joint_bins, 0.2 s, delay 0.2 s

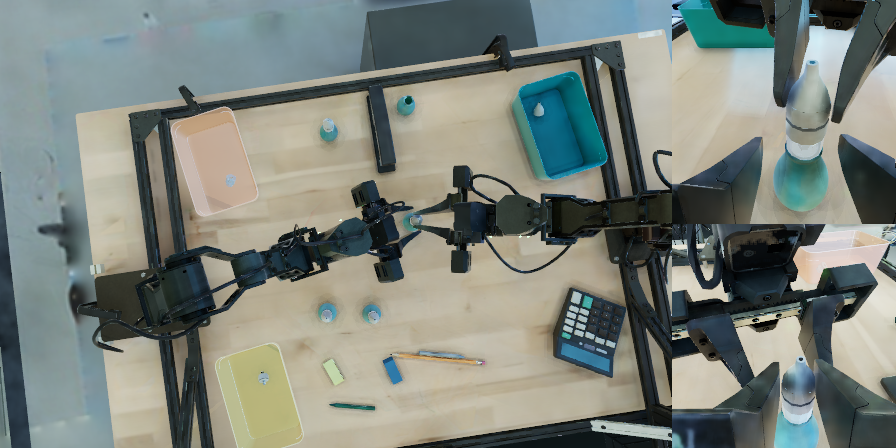R joints -8 101 31 49 1 0, 75 -31 96, 17 91 -38, 98 -19 1, 19. L joints 11 116 41 53 1 2, 75 -15 62, 14 -92 -37, -99 -14 -1, 42. Camera 34 131 1009, 6 -1 -100, -15 -99 0

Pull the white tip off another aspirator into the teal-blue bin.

128 128 128 128 128 128 17 128 128 128 128 128 127 124
